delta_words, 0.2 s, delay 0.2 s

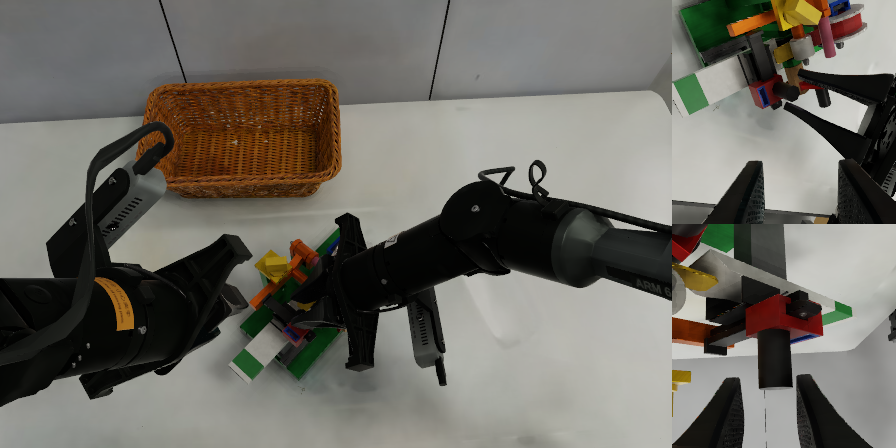R -33 542 222, -73 69 -4, 6 0 -100, 22. L -102 429 173, 36 85 39, 72 -52 47, 31. Camera 684, 0 85 52, 100 0 0

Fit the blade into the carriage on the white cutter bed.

R right 51 up 30 away 12 tipaway 4 cw 2 tipright 3 close 1 L left 16 down 22 away 13 tipaway 4 cw 12 tipleft 12 close 1
